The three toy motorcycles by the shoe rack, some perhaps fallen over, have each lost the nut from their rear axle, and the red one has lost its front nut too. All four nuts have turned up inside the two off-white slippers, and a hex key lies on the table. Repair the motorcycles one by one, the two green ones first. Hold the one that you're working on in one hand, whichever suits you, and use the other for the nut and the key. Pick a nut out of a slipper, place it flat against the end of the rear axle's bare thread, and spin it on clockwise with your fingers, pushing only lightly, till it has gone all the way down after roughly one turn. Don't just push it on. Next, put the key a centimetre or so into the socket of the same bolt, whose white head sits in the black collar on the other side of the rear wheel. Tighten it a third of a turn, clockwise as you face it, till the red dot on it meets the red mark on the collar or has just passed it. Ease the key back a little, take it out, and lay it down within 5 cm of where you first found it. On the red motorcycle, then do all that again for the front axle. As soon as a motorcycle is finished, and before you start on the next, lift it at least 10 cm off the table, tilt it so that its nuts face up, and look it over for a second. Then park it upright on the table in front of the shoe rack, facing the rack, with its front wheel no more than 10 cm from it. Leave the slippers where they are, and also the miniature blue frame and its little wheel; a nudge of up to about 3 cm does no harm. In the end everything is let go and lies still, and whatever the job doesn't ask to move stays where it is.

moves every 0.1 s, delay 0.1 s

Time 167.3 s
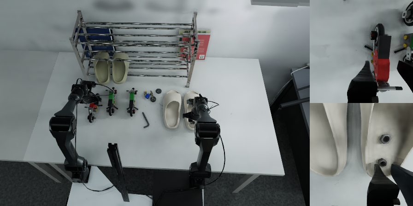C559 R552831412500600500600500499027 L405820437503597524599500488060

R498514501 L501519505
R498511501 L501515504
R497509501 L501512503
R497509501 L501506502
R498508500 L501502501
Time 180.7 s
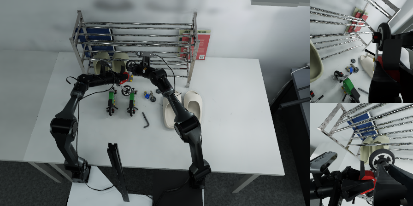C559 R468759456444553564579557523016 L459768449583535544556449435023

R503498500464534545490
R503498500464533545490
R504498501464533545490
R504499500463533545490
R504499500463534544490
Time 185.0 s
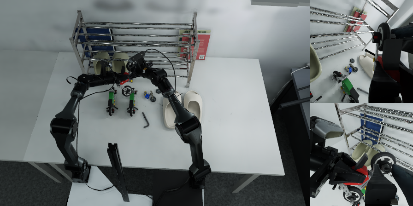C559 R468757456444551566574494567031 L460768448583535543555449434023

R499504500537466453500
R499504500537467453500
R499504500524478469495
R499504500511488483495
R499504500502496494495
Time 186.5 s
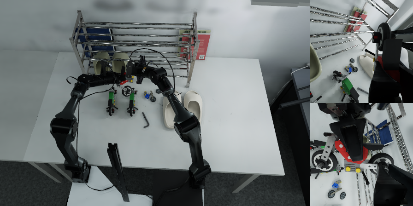C559 R468757456444551565516430569016 L460768448583535543555448434023

R498505505
R498505505487512515500
R499505504474523531500
R499504503465531542500
R499504502462533546500
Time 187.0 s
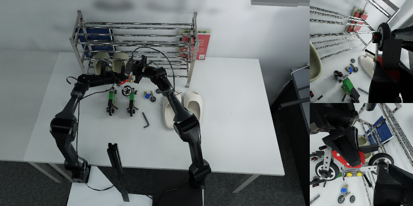C559 R468758457444551565538446575016 L460768449583535544556449435023

R500504501461534547500 L501498499
R500504500460534547500 L501498499
R499504499460534547500 L501497499
R499504498460533547500 L501497499
R499504498461533547500 L501498499
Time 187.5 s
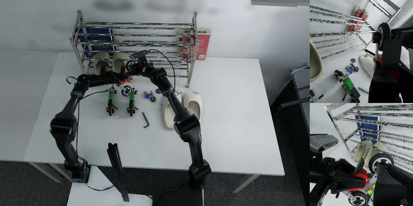C559 R468758458445551566583526550016 L459768449583535544556449435023

R499504497461533547500 L501498499
R498503497461533547500 L501498499
R497503497461533547500 L501498499
R496502497461533547500 L501498499
R496501496461533547500 L501498499
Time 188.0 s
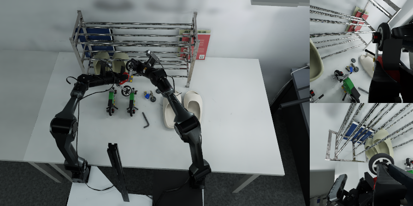C559 R469758458445551566553583480016 L459768449583535544556448435023

R496500496461533547500 L501499499
R495500497462533547500 L501499499
R495498496475522532518 L501499499
R495497494487511517518
R499495493496503506509
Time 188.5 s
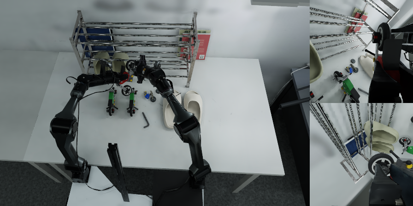C559 R469759458445552565485571431028 L460767449583534543555449434023

R503493492 L499503501
R509487485 L498503501
R514481479 L498503502
R510482482 L497503503
R506485489 L497503503
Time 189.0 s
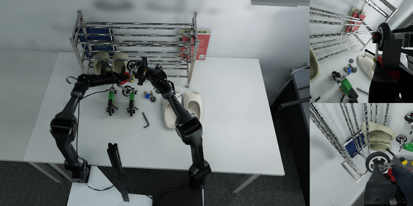C559 R471757454445553564482568429033 L461767448584534542554448434023

R503490495 L497503502
R502494497 L498502501
R502494498 L499502501
R501493498
R501493498
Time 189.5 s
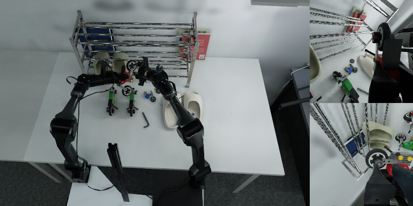C559 R472756452444553564482568429033 L460767448584534543555449434023

R501495498
R501496499
hold
hold
hold
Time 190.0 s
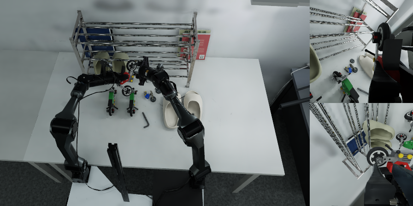C559 R472754451444552565482569430033 L460767448584535543555449434023

R503497496
R507494492
R508498485503497495493
R508504480506493491493
R506514478509489487500
R503518479511487485500
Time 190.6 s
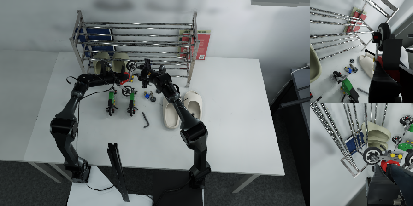C559 R476755446444554564490572431026 L460767448584535543555449434023

R502521480513486484500
R501522480513486484500
R502523480514486484500
R501524480515486484500
R502525481516486484500
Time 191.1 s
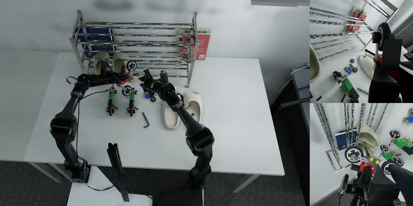C559 R479765437445557561520580444026 L460767448584535543555449434023

R502525481516487485500
R502526482517487485500
R502526482517488485500
R501526483518488485500
R500526484518489485500
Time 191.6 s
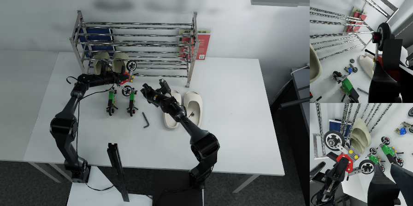C559 R482778429446557563547582466026 L460767448584535543555449434023

R499528485519489485500 L500500500481493490490
R498528485519489485500 L500500500461485481490
R495529484519488485500 L500500500447480474490
R493529482519488484500 L500500500443478471490
R493530481518488483500 L500498500442477470490
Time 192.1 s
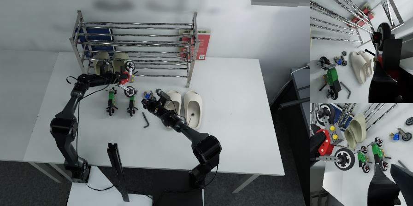C559 R483792422448553567567574494026 L460768448584535542549418472023

R495532482517490482500 L501498500442477470490
R497535483515491481500 L501498501442477470490
R499537483513492480500 L500498501442477471490
R502536483512492479500 L500498501442477471490
R504535482512492479500 L500497502442477471490
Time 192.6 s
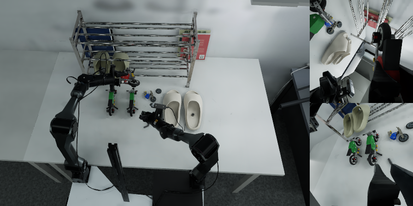C559 R483806413451552570582554518026 L460768448584535542506418557023

R506533483512492479500 L500497502442477471490
R508532484511492478500 L500497502442477470490
R510529485510492479500 L500499502443477471490
R510526487509493480500 L500499502448479474490
R507520490507495485500 L500499502460484480490
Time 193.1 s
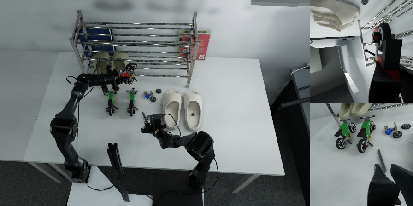C559 R487818406458555572591524534026 L461767448583535543457491590023

R506517493507496487500 L500499502478491489490
R505515495506496488500 L500499502491496495490
R505514496505496489500 L500499502
R504513496504496491500 L501499502
R502510497503497493500
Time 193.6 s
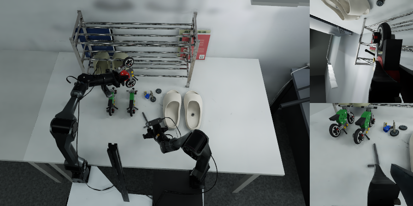C559 R490824404463555575591505541026 L460767448583535543448521583023

R500508500502498496500
R497507503501499498500
R496508505
R495506505
R495502505
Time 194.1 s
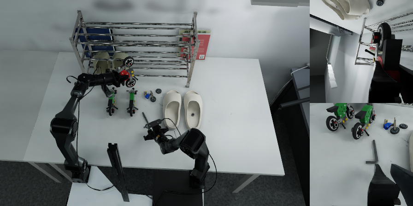C559 R491827404465557575590500543026 L461767448583535543448521583023

R495500504
R496500504
R496500503
R497499502
R498499501
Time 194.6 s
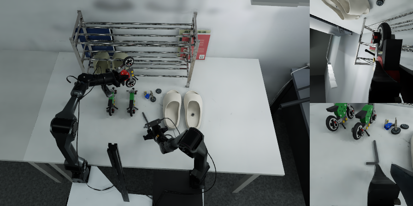C559 R490828405465556575590500543026 L461767448583535543448521583023

hold
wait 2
R497502505
R494504511500501499500
R492507517
R492510520
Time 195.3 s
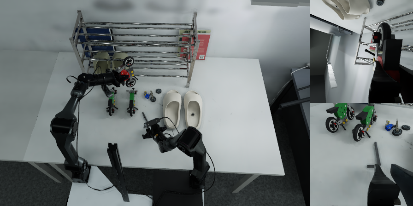C559 R488828407465555575591500542026 L461767448583535543448521583023

R493513520500501500500
R493514518
R494513516
R495513514
R495513513
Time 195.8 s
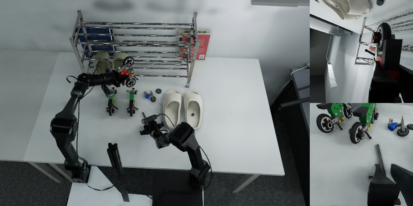C559 R485834415466556576591500542026 L461767448583535543448521583023

R496512512
R497510509
R499510506
R501509502
R502508499
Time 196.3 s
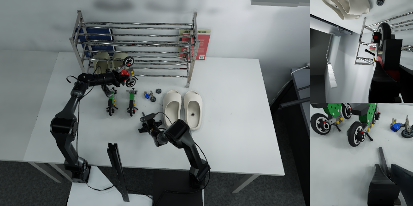C559 R483837420465553577591501541026 L461767448583535543448521583023

R503507498498500498474
R504507497498500498474
R504507497498500498489
R504507497498500498493
R504507497498500498493
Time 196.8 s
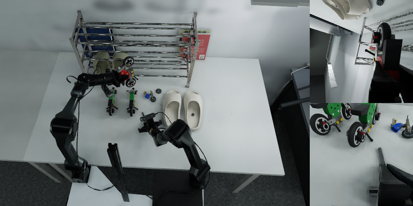C559 R482837420465553577591501541008 L461767448583535543448521583023

R504507497498501498493
R503497497
R503487497
R503478497
R501469498
R499472500
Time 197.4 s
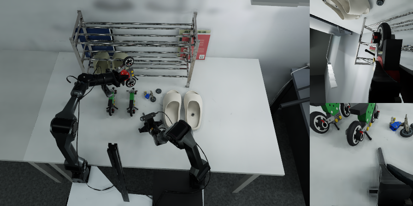C559 R484835419467557575591499541008 L461767448583535543448521583023

R498480502
R497486503
R497486503503500502493
R497486503503500502493
R497486503503500502493
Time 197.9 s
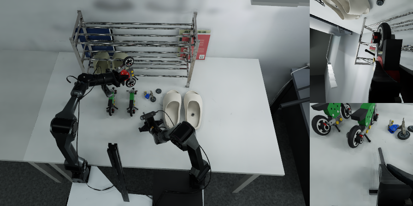C559 R484833418467558575591499541008 L461767448583535543448521583023

R497489503502500502493
R497493502
R497495501
R498497501
R499498501
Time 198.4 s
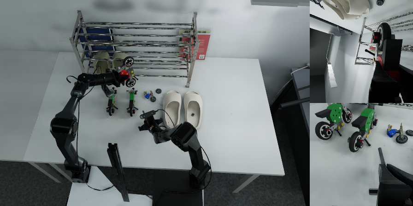C559 R484830419466556576591500541008 L461767448583535543448521583023

R499500500
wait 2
R499492500
R500483501500499500493
R501471505501492497493
R504464509501485494493
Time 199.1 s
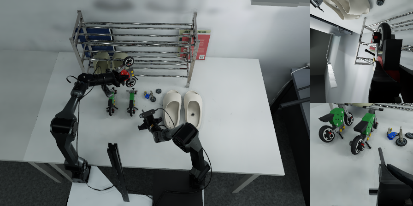C559 R483826419465556575591500542008 L461767448583535543448521583023

R504466508501481491493
R503471503501480490493
R508472503501484487493
R514471506502488485493
R511462505504490482493
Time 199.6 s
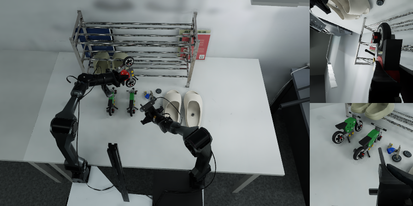C559 R485811422454559567577488563008 L461767448583535543448521583023

R505456502505491481493
R502459501506494480493
R503466501507497479493
R502475500508500479493
R503479501509501478493
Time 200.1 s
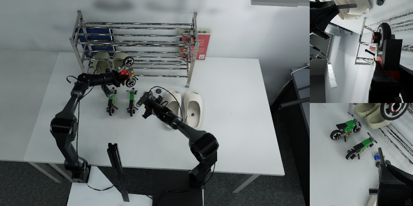C559 R486794424464564568563463568008 L461767448583535543448521583023

R502483501510501478493
R501487501510501478493
R500492502510501478493
R500496503510501477493
R499496503511501477493
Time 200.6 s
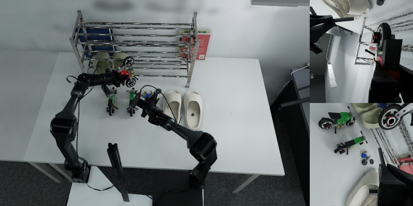C559 R486786424482560578547436561008 L461767448583535543448521583023

R498494503512501478493
R497491503513500479493
R496489503514500479493
R493487502515501479493
R491486501516501480493
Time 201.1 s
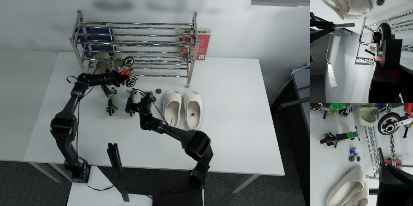C559 R484781425496548587523415548008 L461767448583535543448521583023

R487484500518500481493
R485483500518500482493
R486488505514500487493
R489494509509501492493
R491499510505501496493
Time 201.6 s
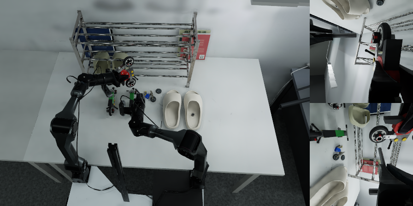C559 R478775425503529596502404529008 L461767448583535543448521583023

R494501510504501497493
R497501507503501497493
R498502507502501498493
R498503509
R498504510
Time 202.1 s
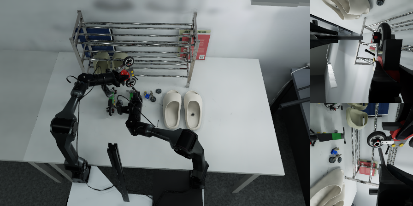C559 R475775427502526597499403526008 L461767448583535543448521583023

R497504510
R498504508
R499503506
R499503504
R499503503
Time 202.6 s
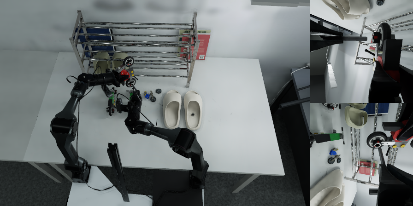C559 R475775429504525597500403525008 L461767448583535543448521583023

R498503503
R498503503
R499503503
R500502502
hold
hold
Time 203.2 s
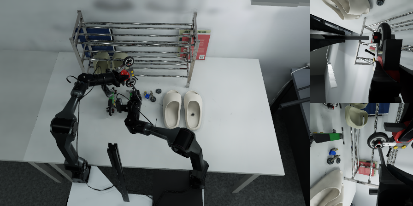C559 R474776430504525597498403525008 L461767448583535543448521583023

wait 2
R500502501
R500503503
R499503504
R498502505
R498500504
R499499502
